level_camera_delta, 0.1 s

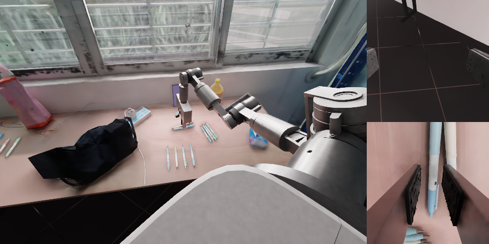R 0 744 753, 0 100 0, -27 0 96, 21. L -686 827 57, -51 67 54, 73 1 68, 94. Base. Head -43 44. Camera 780, 0 69 72, 100 0 0

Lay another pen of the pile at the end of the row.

R501502499500500500499 L500500500500500500500 B500500500 E501500
